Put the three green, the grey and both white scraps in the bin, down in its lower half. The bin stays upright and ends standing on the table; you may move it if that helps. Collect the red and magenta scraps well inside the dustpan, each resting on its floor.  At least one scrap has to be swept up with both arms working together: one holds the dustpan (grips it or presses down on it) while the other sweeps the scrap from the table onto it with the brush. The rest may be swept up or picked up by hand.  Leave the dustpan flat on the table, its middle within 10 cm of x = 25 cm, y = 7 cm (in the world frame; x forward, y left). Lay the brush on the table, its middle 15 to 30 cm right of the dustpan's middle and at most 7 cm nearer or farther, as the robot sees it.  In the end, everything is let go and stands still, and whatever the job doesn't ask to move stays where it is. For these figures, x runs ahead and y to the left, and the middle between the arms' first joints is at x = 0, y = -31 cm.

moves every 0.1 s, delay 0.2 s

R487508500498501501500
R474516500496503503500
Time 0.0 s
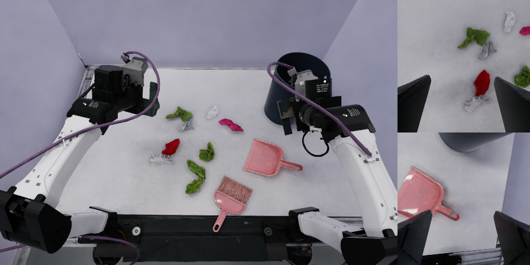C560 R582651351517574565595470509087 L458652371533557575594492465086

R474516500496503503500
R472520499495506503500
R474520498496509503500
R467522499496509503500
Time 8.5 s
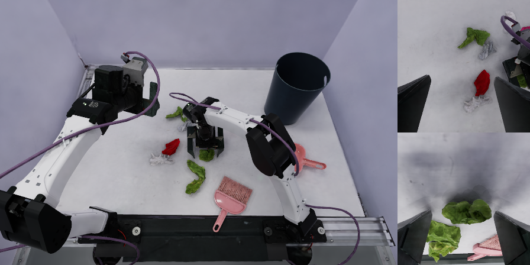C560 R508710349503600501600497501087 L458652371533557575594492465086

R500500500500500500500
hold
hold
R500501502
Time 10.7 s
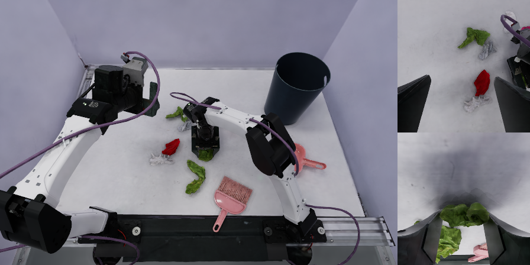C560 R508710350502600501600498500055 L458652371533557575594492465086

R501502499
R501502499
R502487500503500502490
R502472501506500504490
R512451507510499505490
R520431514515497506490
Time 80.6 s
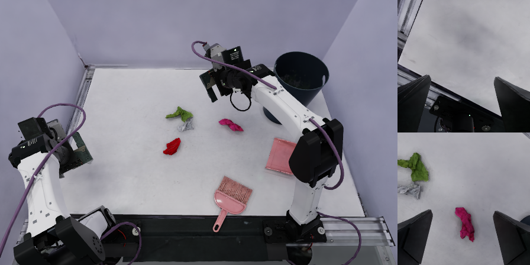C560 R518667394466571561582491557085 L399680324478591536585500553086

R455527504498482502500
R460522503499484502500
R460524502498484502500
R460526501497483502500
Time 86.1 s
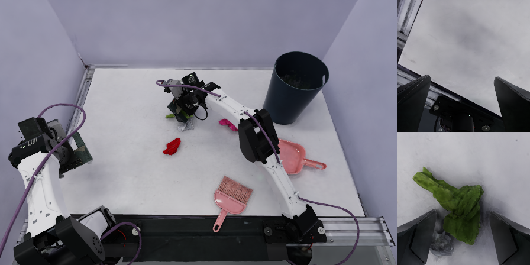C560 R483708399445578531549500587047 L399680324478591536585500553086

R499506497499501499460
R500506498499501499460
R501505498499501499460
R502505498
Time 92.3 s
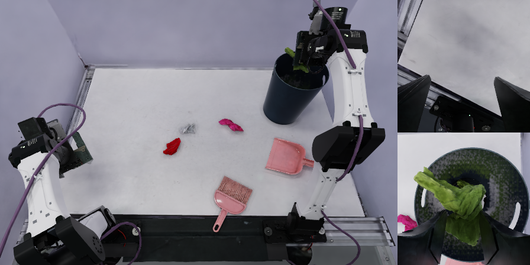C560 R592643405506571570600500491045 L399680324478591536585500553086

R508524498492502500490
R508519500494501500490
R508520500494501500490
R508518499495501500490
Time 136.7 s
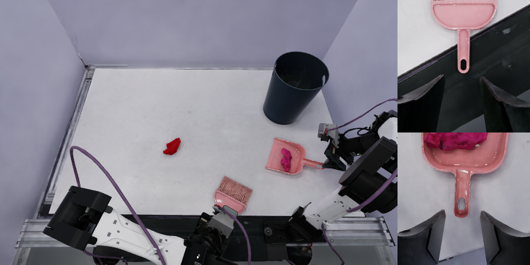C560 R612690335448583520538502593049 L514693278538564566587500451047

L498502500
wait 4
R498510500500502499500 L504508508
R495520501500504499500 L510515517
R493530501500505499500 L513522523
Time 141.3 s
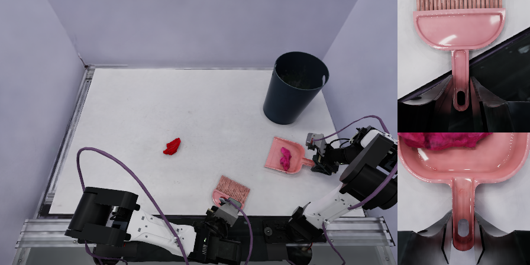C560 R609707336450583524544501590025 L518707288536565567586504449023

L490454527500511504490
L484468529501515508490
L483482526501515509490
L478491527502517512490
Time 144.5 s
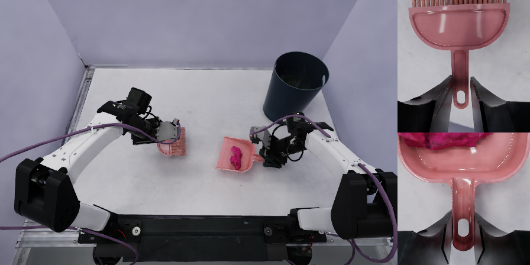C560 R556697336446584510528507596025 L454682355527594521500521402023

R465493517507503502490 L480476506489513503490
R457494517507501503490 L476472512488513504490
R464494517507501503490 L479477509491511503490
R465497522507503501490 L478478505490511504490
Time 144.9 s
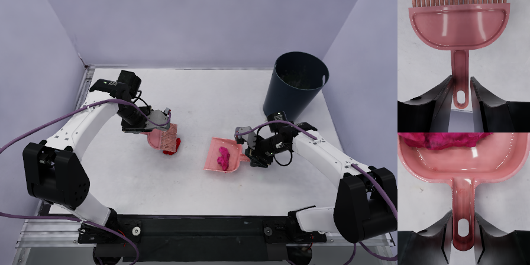C560 R545698336447584508526507596025 L446676362523597511491513401023

R465499526508503500490 L478479501489512505490
R462500528508502500490 L476477506489511506490
R464497529509502501490 L475480505490510507490
R472495530510503501490 L484492496491508506490
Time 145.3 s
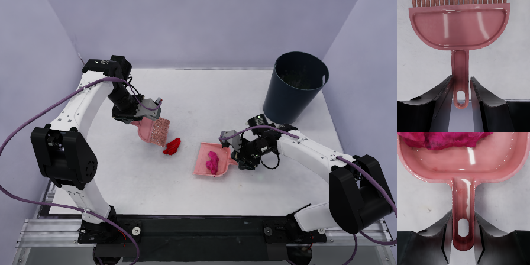C560 R536703335451587504525509596025 L439672368519598502482505402023

R479496527509504500490 L494500490493506504490
R484497523507503500490 L500505488495505503490
R487497521506503500490 L502506491496503502490
R489496519506503500490 L503506493497503501490
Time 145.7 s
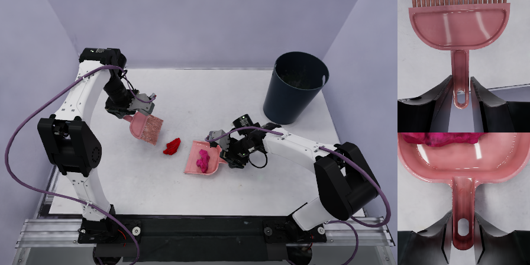C560 R530705339453588506525506597025 L434673369515599495477498403023

R489496517506502500490 L503504498
R490496515506502500490 L503505499499502501490
R490498515505502500490 L504505500
R491498514504502500490 L504505500
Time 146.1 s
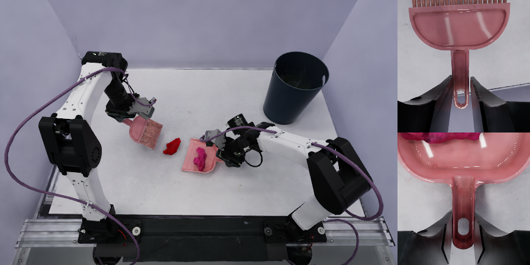C560 R528706340456589508526505596025 L434675368514599492476495403023

R493497513504502501490 L504503499
R495497511504502501490 L504500499
R496496510504501501490 L505498499
R497496510504501501490 L505498498
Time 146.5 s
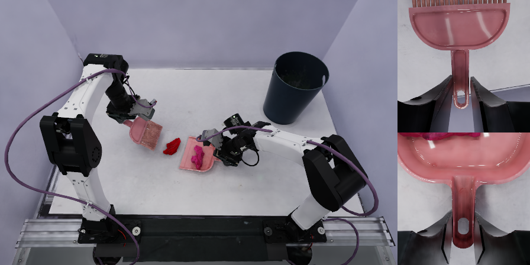C560 R526707341457590508527504596025 L433677368513599492476495403023

R497496510504501502490 L505498498
R497496510504501502490 L505497498
R497496510504501502490 L504497498
R497496509504501501490 L503497498
R497496508503501501490 L501497498
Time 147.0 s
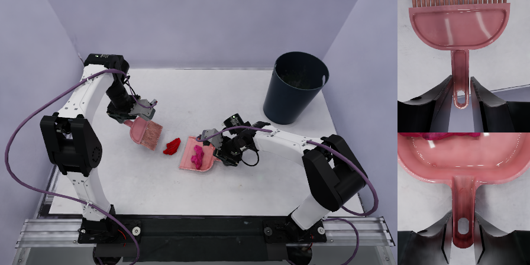C560 R526707341457590509527504596025 L434677368513599492475495403023

R498496507503500501490 L500497498
R498496505 L500498498
R498496504 L500498499
R498496503 L500498499
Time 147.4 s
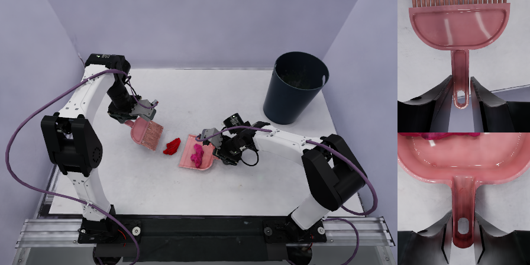C560 R526707343457590511528502596025 L434677368513599491474495404023

R498496502 L500498500
R498496501 L500498501
R498497501 L500498501
R499498500 L500498501
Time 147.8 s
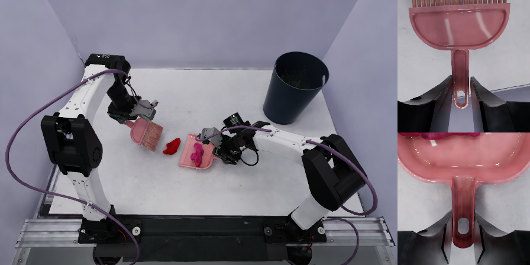C560 R526707343457590512528501596025 L434677367513599490474494404023

R499498500
R499498499
R499498499
R499499499
hold
R499499499
R499498499
R499499499
R502483499
R505467499
R518464495500500501490
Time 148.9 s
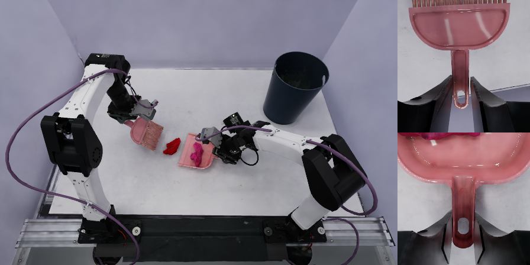C560 R526706344457589511527501596025 L434677368513599491474494404023

R532468490
R545480483498501500490
R551494477495500499490
R552506471493498498490
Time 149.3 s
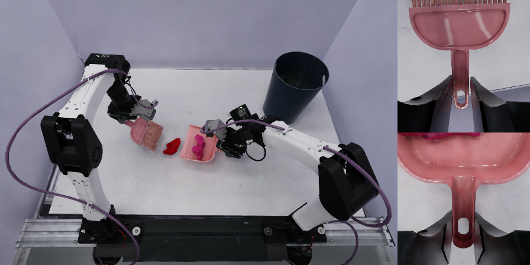C560 R531693346453586518529496596025 L434677368513599491474494404023

R547511469492497498490
R537512472493497498490
R529510474494496499490
R524510477494497499490
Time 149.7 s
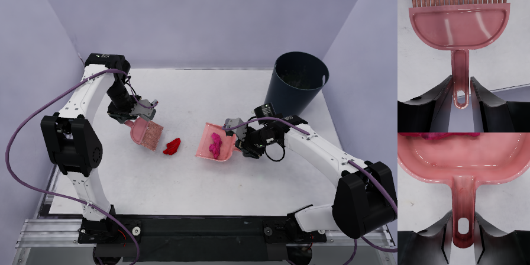C560 R545692343453587518530497595025 L434677368513599491474494404023

R521509478494497500490
R518510479494498500490
R514510479494498500490
R512510479494498500490
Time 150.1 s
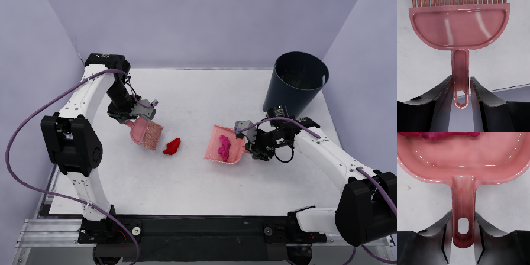C560 R552692341453586518529496596025 L434677368513599491474494404023

R511509480493498500490
R511510480493498500490
R511510480493499500490
R508510481493499500490
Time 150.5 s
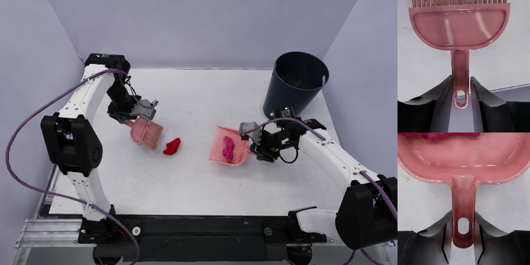C560 R555691340452586518528496596025 L434677368513599491474494404023

R505509481493499500490
R503509482493499500490
R502510482493499500490
R502509483493500500490
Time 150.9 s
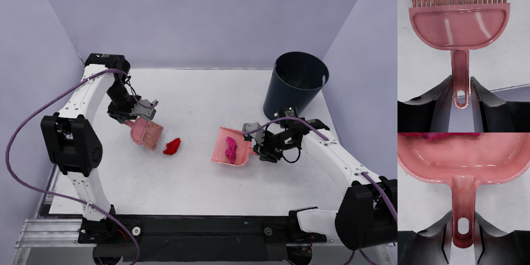C560 R557692340452586517527496596025 L434677368513599491474494404023

R502509483493500500490
R502508485494500500490
R501505490496500500490
R500502495
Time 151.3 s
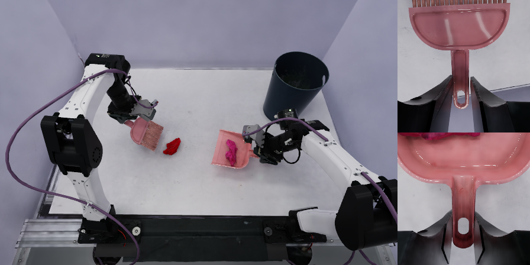C560 R557693337453587513527500596025 L434677368513599491474494404023

hold
hold
hold
hold
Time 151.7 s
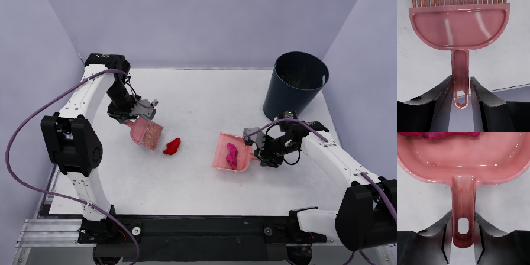C560 R557694335452587512527502596025 L434677368513599491474494404023

R494501505499499497490
R487501510499498494490
R477502519499496494490
R469502530500496494490
R471501535502497495490
R469502538503498496490
R467502539504498496490
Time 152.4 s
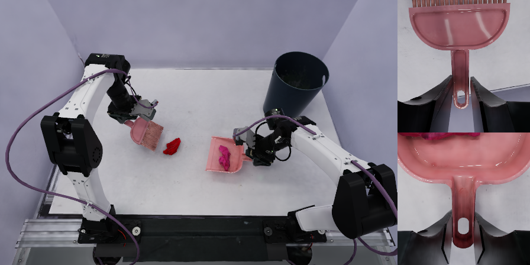C560 R548695338454589503519506598025 L434677368513599491474494404023

R467502538505498496490
R468508532505499494490 L497503498500498500490
R473512526505500493490 L494505497500496499490
R476514522504502492490 L493507495500495499490
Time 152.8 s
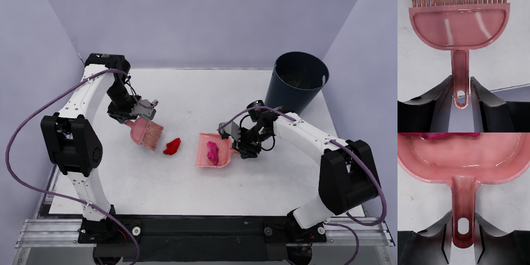C560 R539697345456590501513506599025 L434677368513599491474494404023

R480513521504503492490 L493509494500495499490
R485508521505503494490 L493508495500495499490
R487506520506503494490 L492509497500494498490
R489506518506503494490 L492509497500494498490
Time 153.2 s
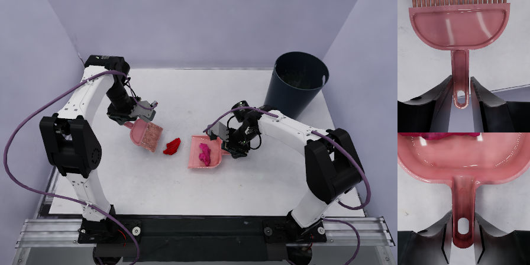C560 R533702346461592498512507599025 L434678366513599491476494403023

R489507518505503494490 L492510496500494498490
R490507517505503495490 L493510495500494497490
R491507517505503495490 L494509495500494497490
R490506516505503495490 L494509496500494497490
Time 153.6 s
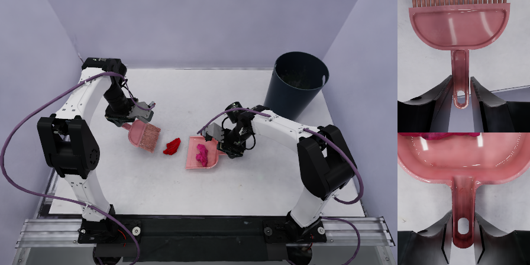C560 R531704347465593498512506599025 L431680365513599491480494402023

R491507515505503494490 L495509496500494497490
R493507514504503495490 L498508497500495497490
R497506512504503495490 L500507497500497497490
R499505511503503495490 L501505498501497497490
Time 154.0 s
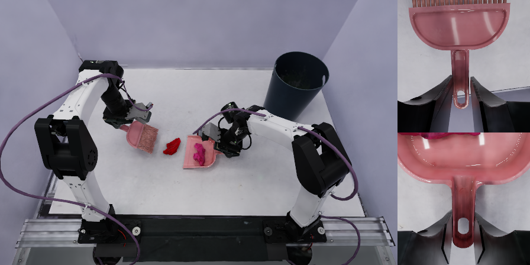C560 R528705348465594500512505599025 L429681364513599491484493402023

R500504511503503495490 L501505498501498497490
R500504511503503495490 L501504498500498497490
R500504510503503495490 L501504498500498497490
R500503508503502496490 L501504499500498497490
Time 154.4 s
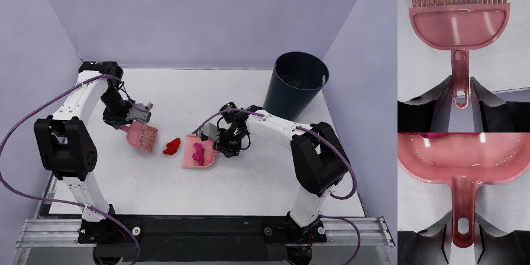C560 R528705349466594500512504599025 L429681364514599492484494401023

R501502505502502497490 L500503499
R502501504
R502501503
R501500503
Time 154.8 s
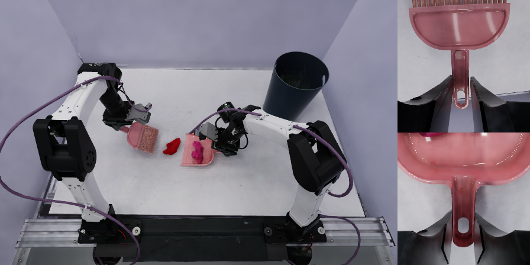C560 R527706350468595502514503599025 L429682364516598492486494401023

R501500502
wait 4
L503511499
L506521498
L519523497499500499490
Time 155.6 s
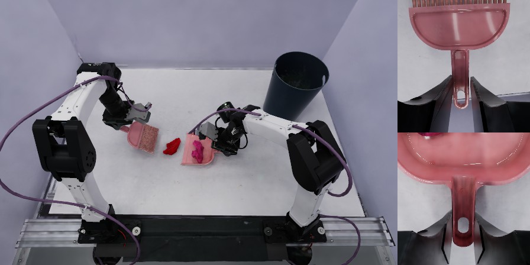C560 R528706351469595503515502599025 L429682364517598493486495401023

L531518500501500497490
L542509503502501496490
L549506501502501495490
L549504499501500494490
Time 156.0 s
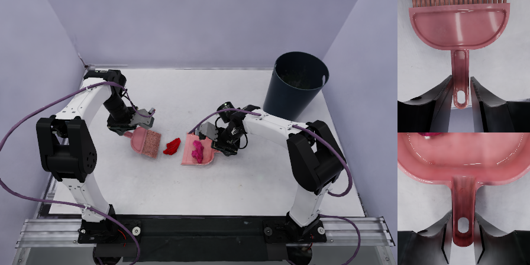C560 R528706351469595503515502599025 L435689362518598490486493401023

L547505497501499494490
L546505497500498494490
L545505497500498493490
L545504497500498493490
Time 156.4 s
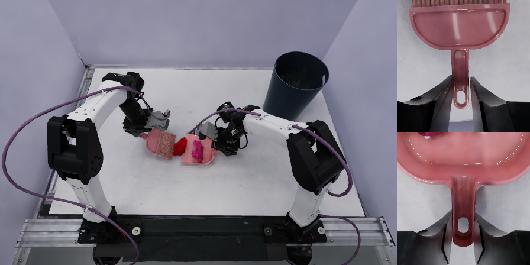C560 R528706351469595503515502599025 L448690361522597490485494401023

L544506497500498492490
L532505498499499494490
L520505500499499496490
L510504501
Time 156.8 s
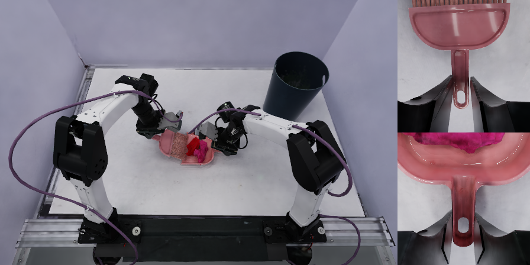C560 R528706351469595503515502599025 L460691359527596491485495401023

L507504502
L495500504
L484496505
L473489506500501497490
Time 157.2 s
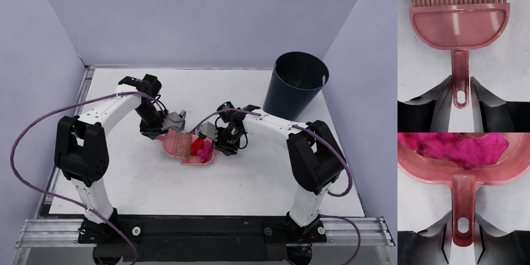C560 R528706351469595503515501599025 L461691359529595491487495401023

L466484506499501496490
L468480505500502495490
L482481503501504495490
L480476502500505493490
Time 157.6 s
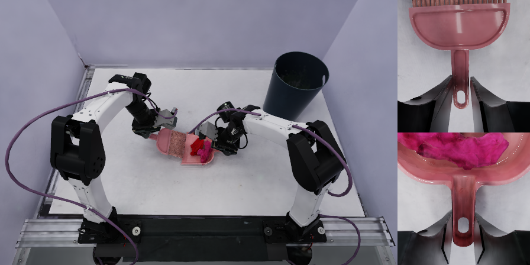C560 R528706351469595503515501599025 L451689361531595491490494401023

L473470501500505491490
L478473502500505492490
L485483500499504495490
L500494494498505497490
